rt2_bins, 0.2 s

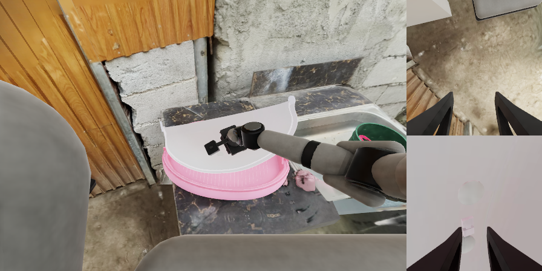R 587 -41 47, 34 6 -94, 85 41 33, 26. L 300 392 174, -4 -17 -99, -97 22 0, 44. Base. Camera 65 60 663, 69 0 -72, 0 -100 -1

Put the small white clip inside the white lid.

0 128 135 135 131 124 131 114 128 128 128 128 128 128 127 128 128 128
